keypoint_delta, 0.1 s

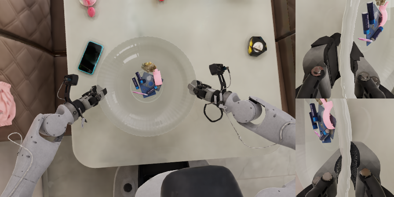R 168 1206 132, -74 53 42, 63 77 13, 7. L -174 1207 111, 65 55 52, 65 -76 -2, 8. Camera 1322, 0 100 7, 100 0 0

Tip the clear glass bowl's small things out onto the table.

R493501524505495511497484511 L494501524494494510504482512
